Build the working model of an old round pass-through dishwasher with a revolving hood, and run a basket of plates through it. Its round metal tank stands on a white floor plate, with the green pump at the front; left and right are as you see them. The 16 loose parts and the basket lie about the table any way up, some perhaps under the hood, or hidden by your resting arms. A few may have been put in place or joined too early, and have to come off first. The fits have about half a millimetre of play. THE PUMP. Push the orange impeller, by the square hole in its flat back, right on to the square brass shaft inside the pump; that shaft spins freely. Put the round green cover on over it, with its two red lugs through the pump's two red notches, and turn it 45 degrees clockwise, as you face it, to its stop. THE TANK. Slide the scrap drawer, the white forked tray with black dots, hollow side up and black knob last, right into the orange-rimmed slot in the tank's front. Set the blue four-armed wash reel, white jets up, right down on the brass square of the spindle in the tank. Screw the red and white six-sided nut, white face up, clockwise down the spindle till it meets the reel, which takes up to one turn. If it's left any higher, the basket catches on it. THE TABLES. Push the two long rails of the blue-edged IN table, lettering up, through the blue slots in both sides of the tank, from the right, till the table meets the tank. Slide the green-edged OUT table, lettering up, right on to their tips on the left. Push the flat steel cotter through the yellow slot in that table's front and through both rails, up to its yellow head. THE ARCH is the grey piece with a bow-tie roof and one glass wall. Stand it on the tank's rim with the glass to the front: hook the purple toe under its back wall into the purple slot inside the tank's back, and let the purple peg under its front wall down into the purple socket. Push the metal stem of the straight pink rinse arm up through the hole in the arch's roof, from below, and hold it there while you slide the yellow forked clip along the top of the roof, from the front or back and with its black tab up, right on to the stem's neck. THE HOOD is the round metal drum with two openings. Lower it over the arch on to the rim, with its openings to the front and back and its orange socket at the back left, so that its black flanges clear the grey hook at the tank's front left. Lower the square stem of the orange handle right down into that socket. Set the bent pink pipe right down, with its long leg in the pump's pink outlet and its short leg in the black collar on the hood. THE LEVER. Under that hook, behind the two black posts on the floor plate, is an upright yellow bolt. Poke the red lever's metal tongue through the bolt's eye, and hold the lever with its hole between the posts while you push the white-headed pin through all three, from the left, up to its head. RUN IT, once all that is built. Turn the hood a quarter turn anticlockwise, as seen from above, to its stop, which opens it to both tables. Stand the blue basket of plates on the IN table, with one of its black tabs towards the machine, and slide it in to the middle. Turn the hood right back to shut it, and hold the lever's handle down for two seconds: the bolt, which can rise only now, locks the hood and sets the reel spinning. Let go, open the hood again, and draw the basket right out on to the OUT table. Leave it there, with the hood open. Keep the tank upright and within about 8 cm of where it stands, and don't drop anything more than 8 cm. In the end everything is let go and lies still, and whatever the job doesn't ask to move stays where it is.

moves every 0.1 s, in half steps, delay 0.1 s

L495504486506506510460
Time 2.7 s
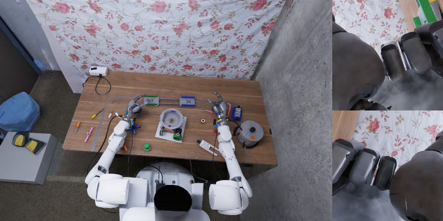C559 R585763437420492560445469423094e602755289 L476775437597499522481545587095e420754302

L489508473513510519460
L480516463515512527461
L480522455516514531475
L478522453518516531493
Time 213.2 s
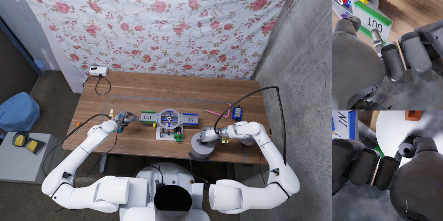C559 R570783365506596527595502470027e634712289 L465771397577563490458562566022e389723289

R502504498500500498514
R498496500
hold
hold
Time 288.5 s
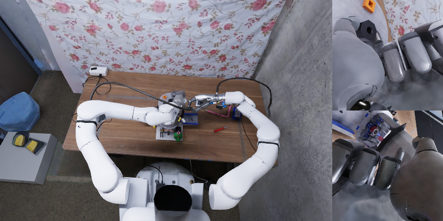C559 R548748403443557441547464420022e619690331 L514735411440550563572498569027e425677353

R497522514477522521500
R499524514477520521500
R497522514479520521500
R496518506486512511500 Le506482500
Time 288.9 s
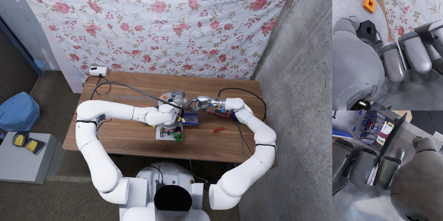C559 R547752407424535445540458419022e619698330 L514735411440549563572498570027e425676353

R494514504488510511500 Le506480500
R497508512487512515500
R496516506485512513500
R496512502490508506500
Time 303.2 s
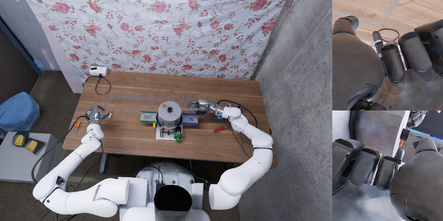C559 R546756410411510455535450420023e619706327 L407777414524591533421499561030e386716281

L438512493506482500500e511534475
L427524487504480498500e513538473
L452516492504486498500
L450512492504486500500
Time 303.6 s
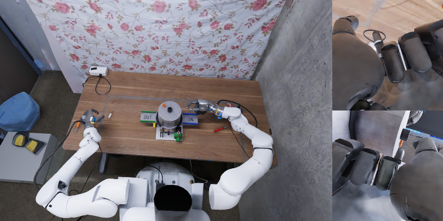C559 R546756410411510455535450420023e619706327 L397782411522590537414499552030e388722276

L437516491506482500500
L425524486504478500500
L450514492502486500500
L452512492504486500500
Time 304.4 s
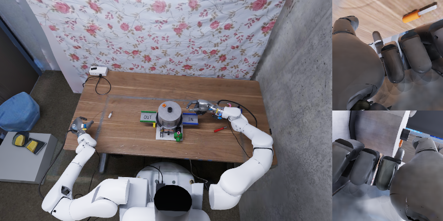C559 R546756410411510455535450420023e619706327 L376792405515589544405500532030e391729272

L442512495506484500500
L439516491504484500500
L452510494504486500500
L468500500504492500500
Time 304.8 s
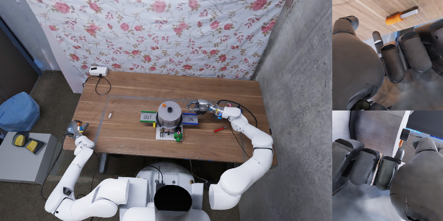C559 R546756410411510455535450420023e619706327 L368796403512588546403501524030e393732271

L474498501504494500500
L472500501504492500500
L470500499504492500500
L476496501502494500500
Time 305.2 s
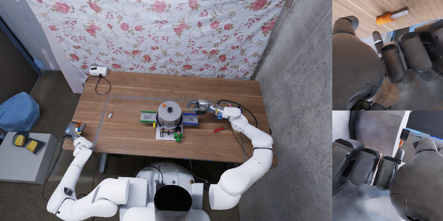C559 R546756410411510455535450420023e619706327 L362798402510587547402501519030e394734271

L478496501502494502500
L478494503504494502500
L478496503504494500500
L478496503
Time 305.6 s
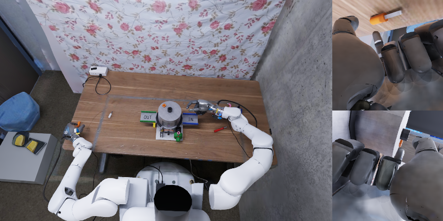C559 R546756410411510455535450420023e619706327 L359800401509587548401501515030e395735272

L484492505
L488492505
L492490506
L492490504
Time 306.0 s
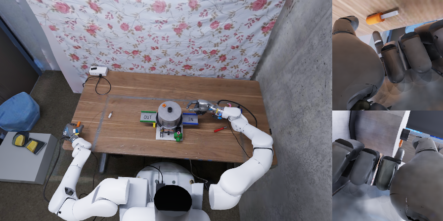C559 R546756410411510455535450420023e619706327 L358801401509587549401502514030e395735272

L492490506
L492490506
L492490504
L494488504
L494490504
L494490504
L492490504
L492492504
L492492504
L494490504
L494490504
L494490504
L492490504
L492490504
L477506517502496502500
L459524530502496504500
L460532536
L466532536502496502500
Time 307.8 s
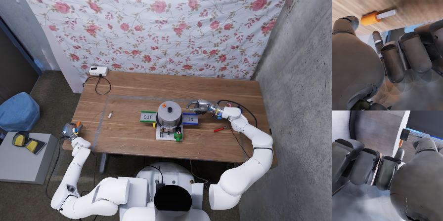C559 R546756410411510455535450420023e619706327 L353805404507587549401501513030e396737276

L479526529
L493520524
L497508516
L494496510
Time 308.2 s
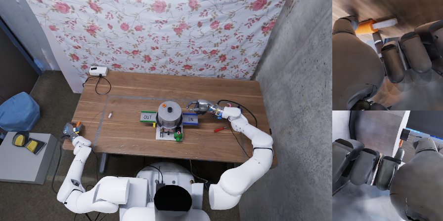C559 R546756410411510455535450420023e619706327 L351811408506587549401500512030e399740283

L494494504500498500470
L494494504500498500470
L494494502500498500489
L494494502500500500489
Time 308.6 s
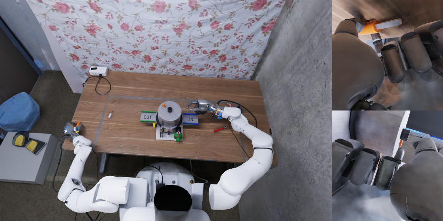C559 R546756410411510455535450420023e619706327 L351811409506587549401500512014e399740283

L494496502502500502489
L494476502
L494456500
L492434504
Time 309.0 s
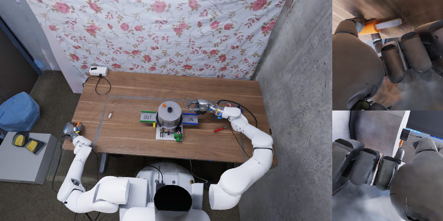C559 R546756410411510455535450420023e619706327 L351810408507587549401501512014e398740283

L490424506
L492450504
L492474504
L494492502
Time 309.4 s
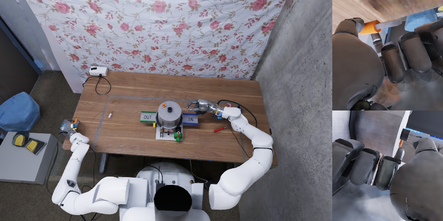C559 R546756410411510455535450420023e619706327 L351800409506587550401500512014e396736281

L494492502
L494490504
L494490504
L494490504
L494490504
L494490504
L494490504
L496492504
L496496502
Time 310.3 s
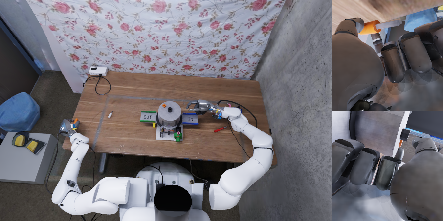C559 R546756410411510455535450420023e619706327 L351800409506587550401500512014e395736280

hold
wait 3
R494488490510502498505 L528488497498508492490
R489476480520504495505 L556476493495516486490
R493476486514502497500 L540480494498512492490
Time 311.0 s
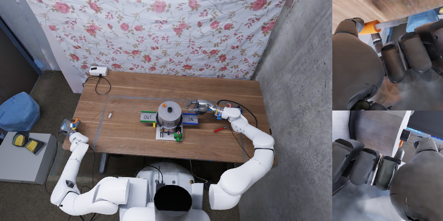C559 R545756409411514457533453418025e620705326 L354798409511587549401504515014e394734279

R491476486514502497500 L540484490496512492490
R489476480520504495500 L557484487493518486490
R487468477524504495500 L566474489495522486490
R485468477524504495500 L565474487495520486490
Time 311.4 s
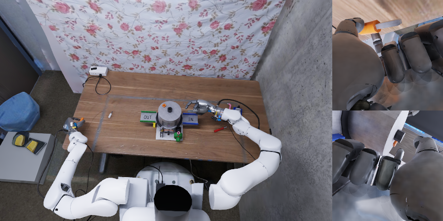C559 R543751406411523461529463412026e625700321 L364793408523587544404512526014e391729275

R485466477522504495500 L567476487495520484490
R487468477522504495500 L567474487495522486490
R487466477524504497500 L565474487495522486490
R487466477524504497500 L565476487493520484490
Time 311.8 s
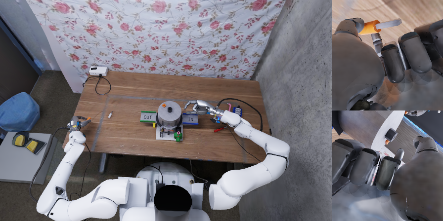C559 R540746401411533469525478406026e629697316 L378788406539584537411523540014e389724270

R487468477522504495500 L566476489493520484490
R487468479522504495500 L566474489495520486490
R487468479522504495500 L568474489495520486490
R487470479522504495500 L568474489495520484490
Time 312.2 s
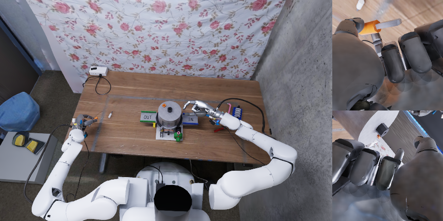C559 R538741396412541477522493403026e632694310 L392783404553581527421535551014e387719269

R485468479524504495500 L568474489495520484490
R485468479524504495500 L566474489495520486490
R487466481524504495500 L568474489495522486490
R487466481524504495500 L568474491495522484490
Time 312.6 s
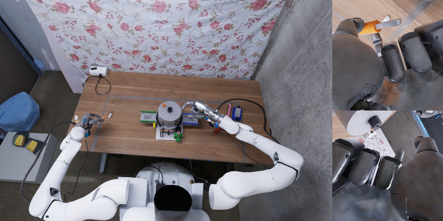C559 R535736392413548486519507402026e634693304 L404778402563576517432544559014e386717269

R487466479522506495500 L568476491495520484490
R487468479522504495500 L564474491495520484490
R487470481520504497500 L566472493495520484490
R489474484518504497500 L566472493495520486490
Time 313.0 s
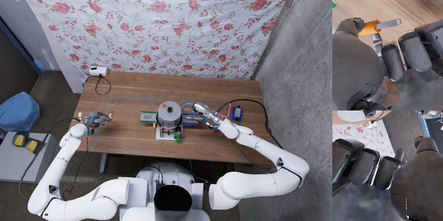C559 R532730387415553498517523404027e636691297 L419772399574567502449554567014e385715271

R489478484516504495500 L566474491495520486490
R494486492510502498500 L566476491495520484490
R500492498 L566476493495520484490
L566476493495520486490e503510528
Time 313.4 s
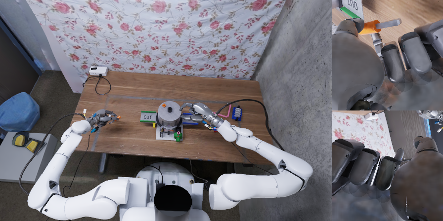C559 R530727385416555505515532406027e637689294 L431767398580559491464560571014e385713275

L566476493495520486490e505514530
L570474493495520484490
L568474493495522484490
L566474493495522484490
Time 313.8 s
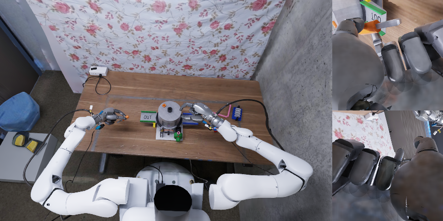C559 R530727385416555505515532406027e637689295 L447761396584548475484566573014e385714282

L566476493495520484490e510524538
L566476493495520484490e514536535
Re498486508 L570472495495520482490
Re498484510 L570472495495520484490
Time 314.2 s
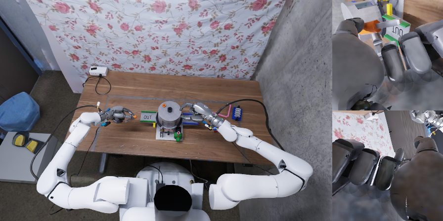C559 R531727385416555505515532406027e637689295 L460756394584538461502570572014e387718290

L570474493495520484490
L570474493495520484490
L570474493495520484490
L570472493495522484490
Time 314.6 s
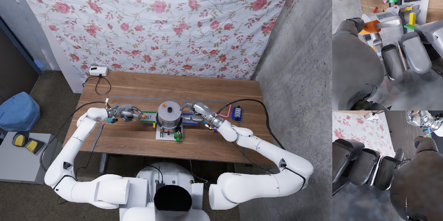C559 R531727385417555505515532406027e636687296 L474751392581527448520571568014e390722299

Re496484510 L570472493495522482490
Re497480512 L572472495495520482490
L570474493493520484490
L570474491495522484490
